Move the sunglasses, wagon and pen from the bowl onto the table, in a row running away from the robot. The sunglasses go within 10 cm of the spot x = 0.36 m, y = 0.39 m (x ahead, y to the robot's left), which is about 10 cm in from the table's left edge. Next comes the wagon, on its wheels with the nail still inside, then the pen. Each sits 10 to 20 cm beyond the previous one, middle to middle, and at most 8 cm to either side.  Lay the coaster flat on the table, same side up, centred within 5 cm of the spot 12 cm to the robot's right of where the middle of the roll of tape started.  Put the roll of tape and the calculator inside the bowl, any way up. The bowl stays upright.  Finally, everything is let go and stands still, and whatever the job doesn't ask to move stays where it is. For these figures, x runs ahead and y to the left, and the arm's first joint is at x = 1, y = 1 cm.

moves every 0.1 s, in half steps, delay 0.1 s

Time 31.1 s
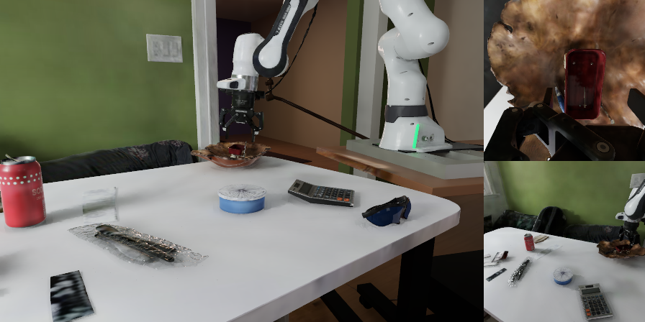C512 R496546537491600504597510477088e579398522

R490522502502504505500
R492520503502504505500
R492520503
R493522501
R493522501
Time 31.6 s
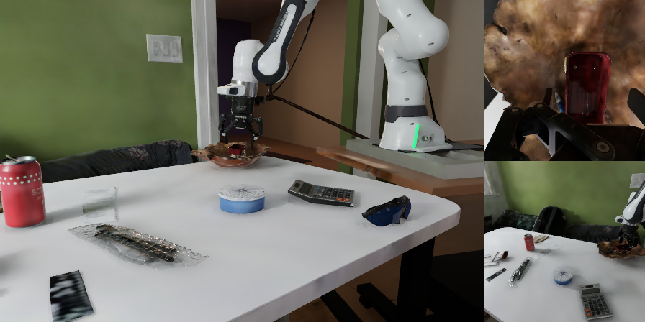C512 R495550537491599504596510476088e576401521

R493518501
R493510501
R493504501
R493500501
R495500502
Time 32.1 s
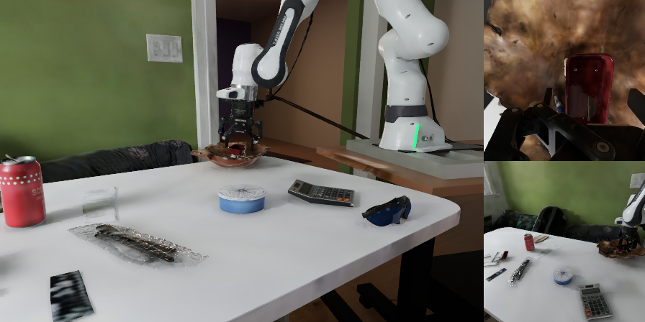C512 R495553537491599505596510476088e574402521

R496500500
hold
hold
hold
R500502500501502503460
R500502500501502503460
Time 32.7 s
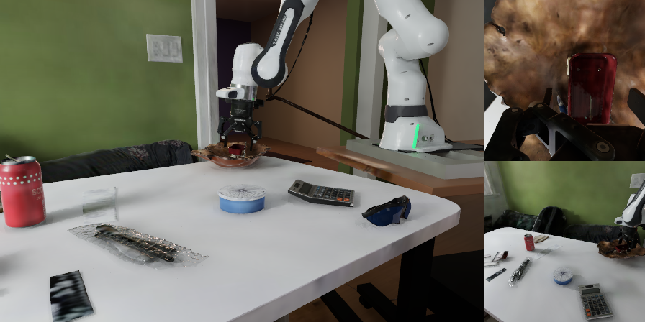C512 R494552537490599505596511476087e574402521

R502502501502502501460
R503500499500502500460
R503500499500502500460
R503500499500502500460
R503500499500502500460
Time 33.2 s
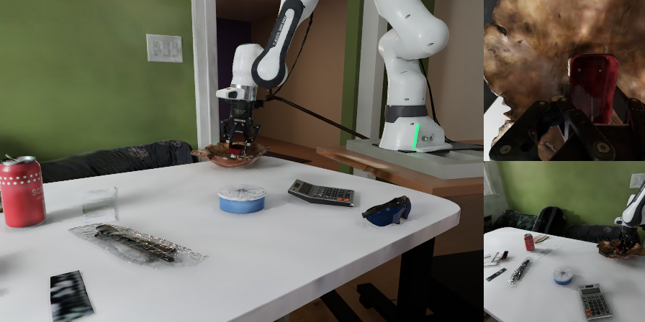C512 R494553537489599505596512476050e574403521

R503500499500502500460
hold
hold
hold
hold
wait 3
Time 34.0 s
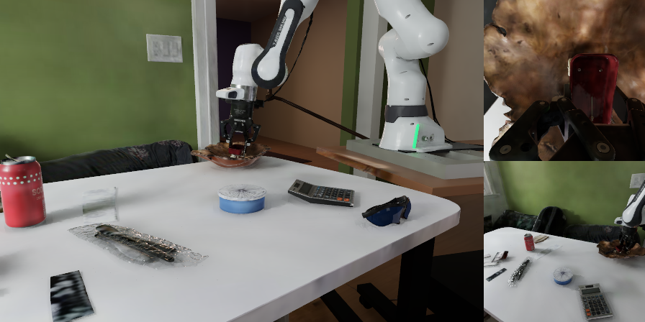C512 R494553537489599505596512475050e574403521

hold
R503472499
R504446500
R504402500
R506364500
R510378502
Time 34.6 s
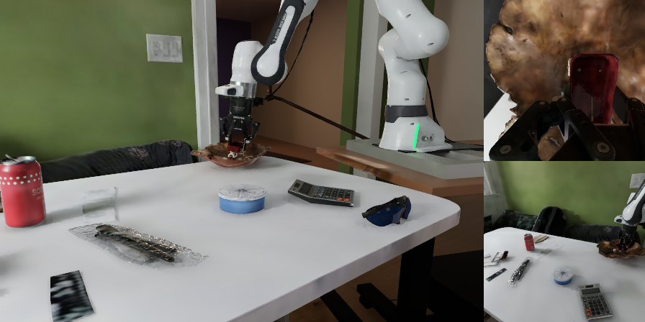C512 R493548537489599505596512474050e576401522

R516410502
R523452503
R524482505
R519494506506498496490
R514492508505498498490
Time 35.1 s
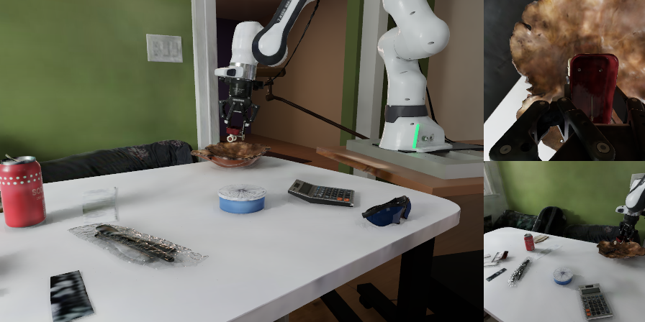C512 R493536536488599503596512473050e585394522

R510490506505498498490
R508488508
R507488509
R507488509
R507488509
R508488508505496498490
R508488508505496498490
R508490506
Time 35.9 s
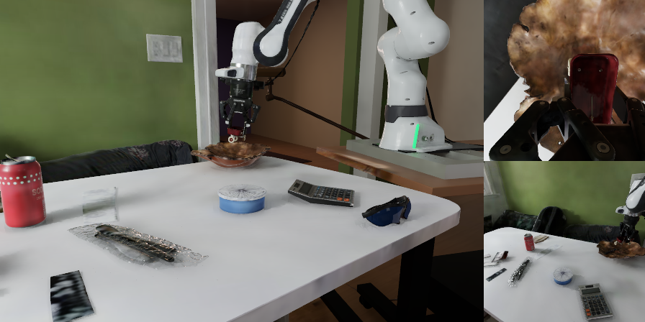C512 R493536537488599504596512474050e585394522

R507490505
R507490505
R507490505
R514486476
R521482448
R528478421499498497490
R534476403
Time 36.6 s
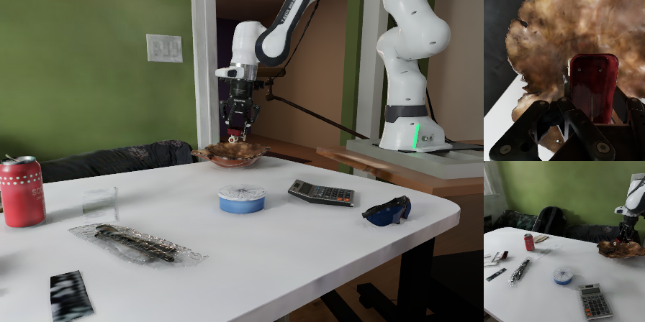C512 R494536535489599506596512474050e585394521

R536476402
R532478429
R531482431499500497490
R532484429
R532486418
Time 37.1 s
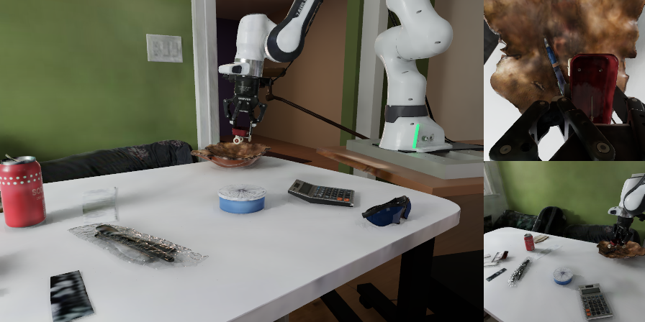C512 R498534517490599505596511475050e590392517

R527486429
R527488425499498497490
R528488423
R530490417500498496490
R526490431
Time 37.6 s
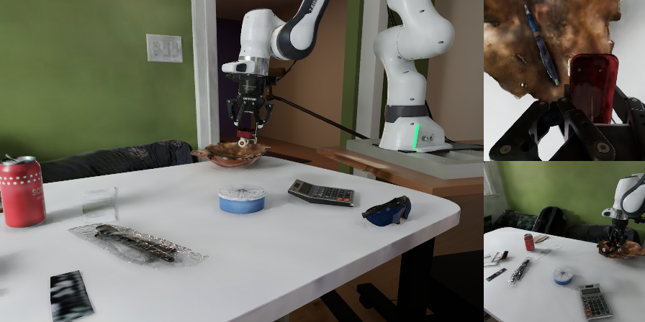C512 R502534502491600504596510474050e592391514

R525488428
R522488425
R524488415499500497490
R518488430
R518488425
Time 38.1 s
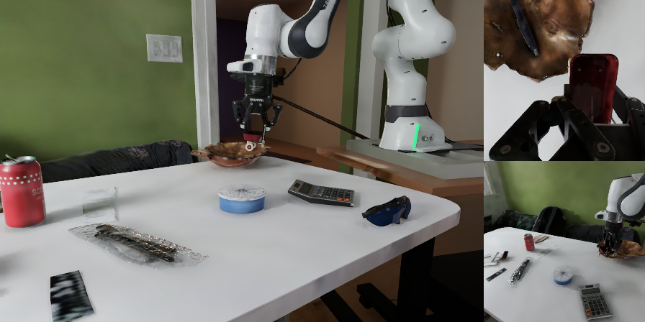C512 R506535489492600504596508474050e593391511

R514488424
R514488413
R511488427499500497490
R511492422
R511494422
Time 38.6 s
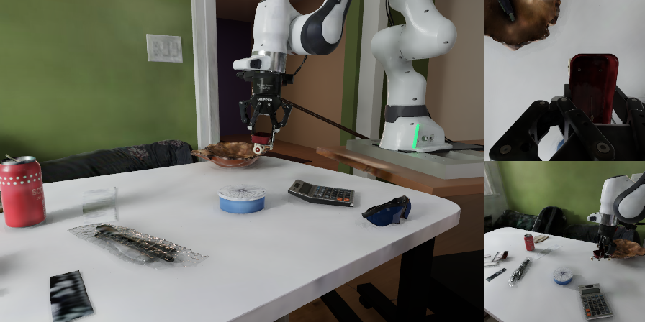C512 R512534473493600503596507474050e595391507

R511496411
R507500425
R507504421502498496490
R507506416
R506508407
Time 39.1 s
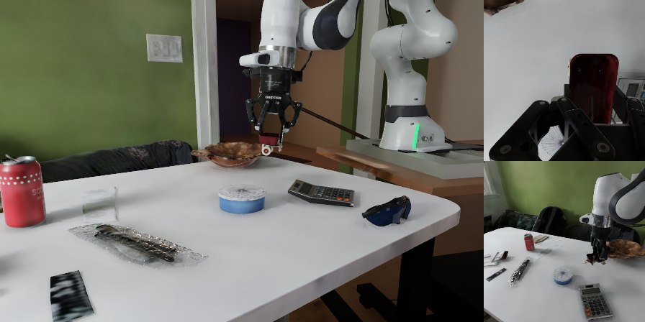C512 R516533460494600502596506474050e596392504

R502508421
R504508417502498496490
R505508415
R506506407
R502506421
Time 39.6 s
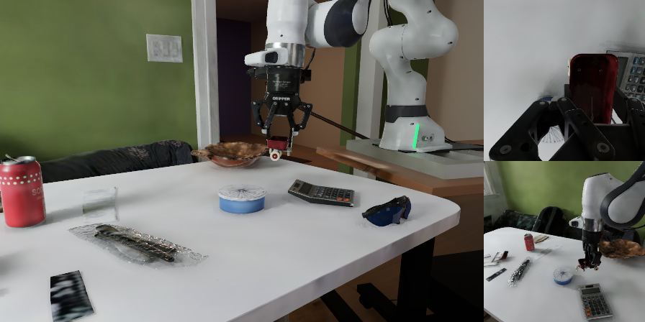C512 R519533446496600502597505474050e595394499

R504508417501500498490
R506508414
R508508404502500496490
R503508419
R505508415
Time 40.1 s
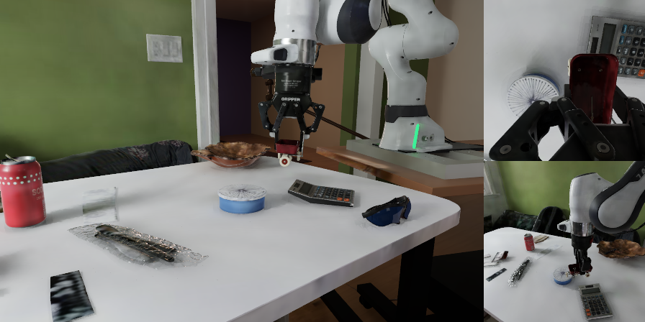C512 R523533431497600501596504474050e594397494

R504508411501500498490
R508508402499500497490
R506508418
R507510414
R508510412502500496490
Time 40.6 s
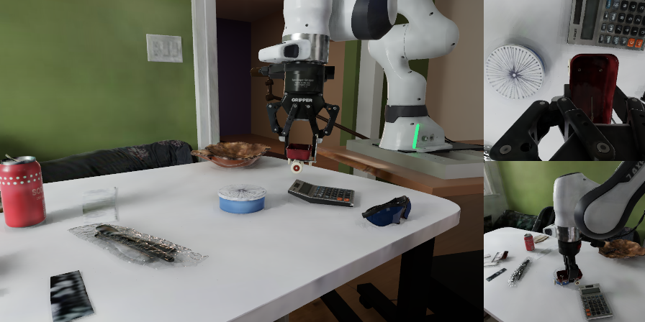C512 R526534416497600500597503474050e593400488

R511510401
R506508414
R506524414502498496490
R505538415
R504546417
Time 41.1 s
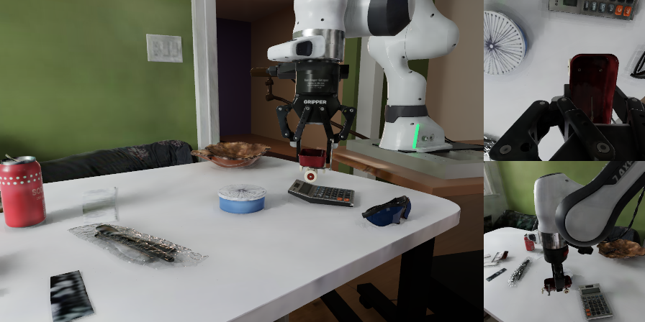C512 R530534403499600500597501474050e592405482

R501564429
R499570445
R495570461
R491560468
R487550473
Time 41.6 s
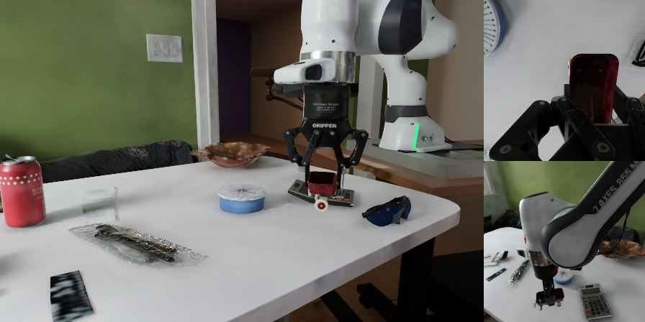C512 R532545394500600501597500474050e589413475

R488540478
R489532480
R490528483
R492526484
R492526484
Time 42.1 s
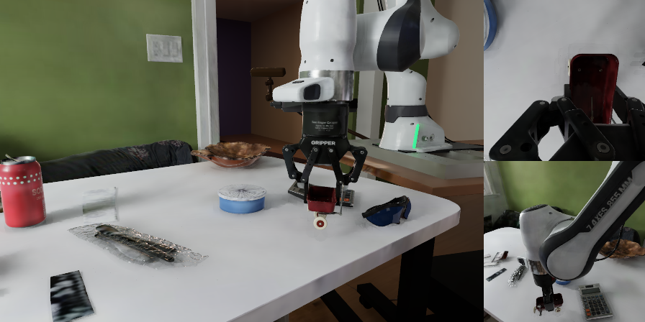C512 R532551393501600502597500474050e587418472

R492526484
R492524484
R490520483
R490514483
R492510484
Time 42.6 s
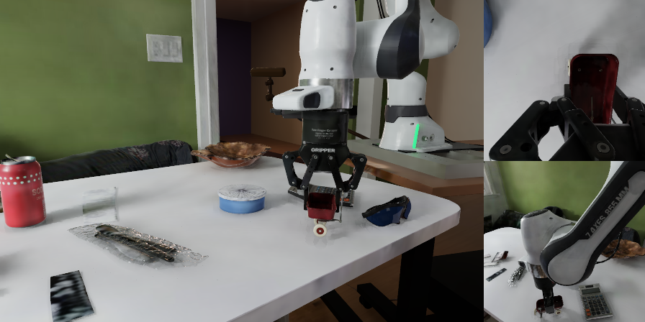C512 R532554393501600502597500474050e586419471

R491508485
R491508485
R491508485
R491508485
R491508485
R493508486
R493508486
R496506490
R499504493
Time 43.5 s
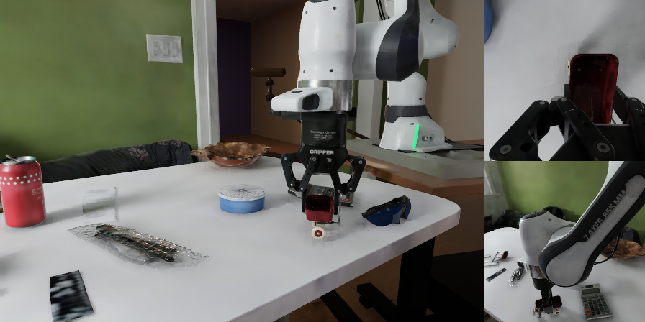C512 R531554392500600501597500474050e586420471

R500502494
R500502494
R500502494
R500502494
R500502496
R500502496
R500502496
R500502496
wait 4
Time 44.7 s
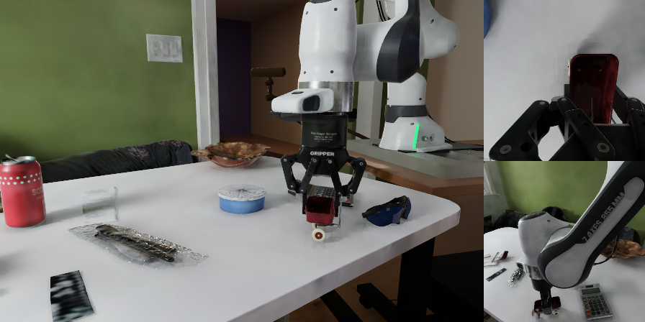C512 R531555391500600501597501475050e586421470

hold
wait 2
R499498502498500499522
R499498502498500499522
R499500502498500499522
R501500503498500499516
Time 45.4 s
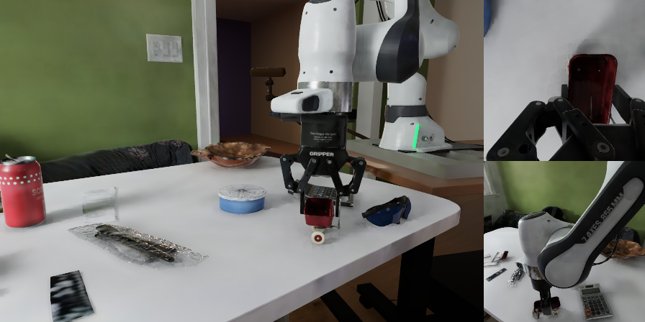C512 R531555391500600500597500474062e585421470

R503500503
R505500504
R505500504
R504500506
R504500506
R504500506
R504500506
R505500504
R505474504
R505446504
R502404516
R499368530
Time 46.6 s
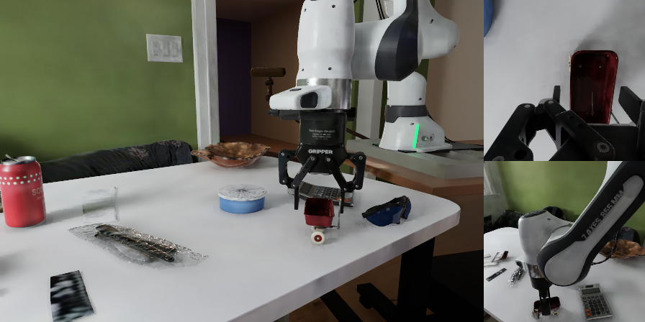C512 R530553390499600499597501474072e586420472

R494380562503496497500
R493408590503492497500
R493442610504488495500
R494474619504486495500
R492490618502486494500
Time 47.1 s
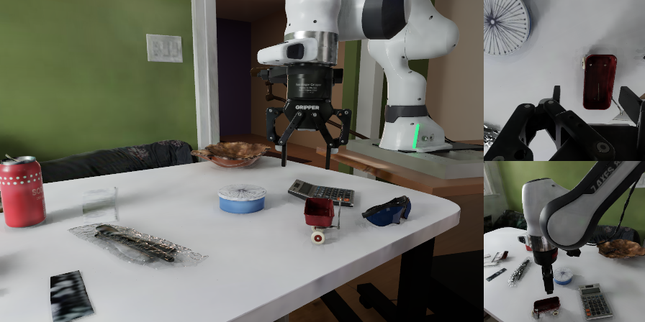C512 R525536396498600499597502475072e588410479

R492494614502486496500
R500494582499488497500
R501492581499488497500
R499490582499488497500
R494488593497488497500
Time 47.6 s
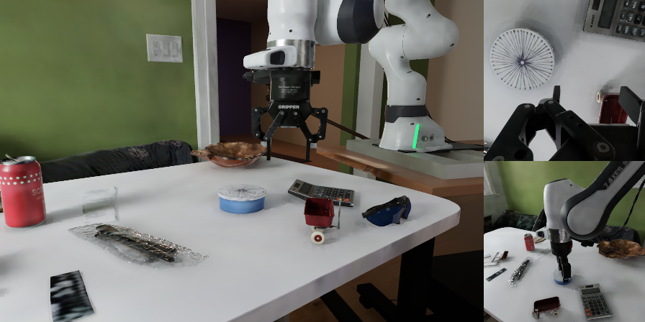C512 R519537415499600501598501480072e587405486

R498488577496490498500
R497488581496490498500
R498488584496490498500
R495488591497488497500
R500488574497490497500
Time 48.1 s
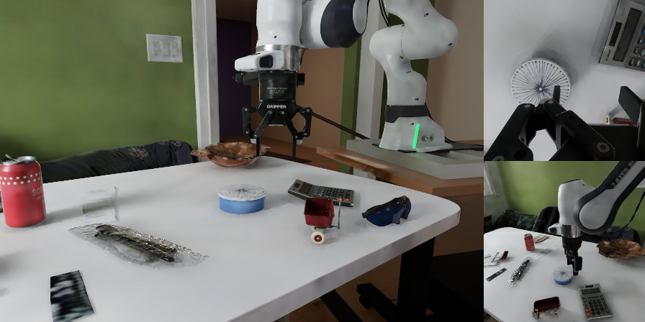C512 R515537429499600501599501485072e586402492

R498488577497490497500
R497488581496490498500
R493488590496490498500
R500488574496492498500
R498488577497492497500
